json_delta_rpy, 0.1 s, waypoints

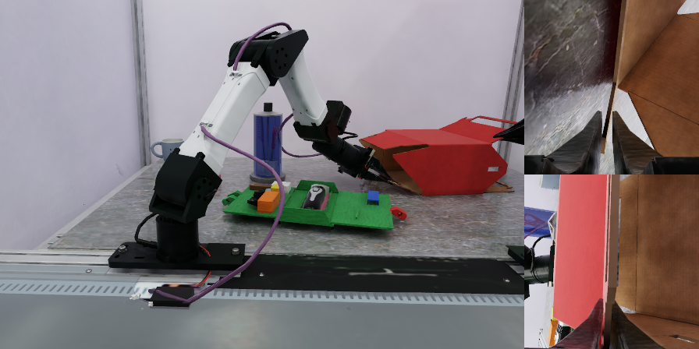R 413 -381 140, 70 68 -22, 7 -37 -92, 2. L 389 -112 33, 22 -82 -52, 16 -50 85, 5. Camera -551 157 300, 96 4 -26, 4 -100 0

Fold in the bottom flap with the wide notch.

{"right": {"position": {"x": 0.7, "y": -1.8, "z": 0.0}, "rotation": {"roll": -0.1, "pitch": -0.2, "yaw": 0.0}, "grip": 0.00}, "left": {"position": {"x": 18.9, "y": -5.0, "z": 49.5}, "rotation": {"roll": -4.0, "pitch": -3.2, "yaw": -3.3}, "grip": 0.00}}
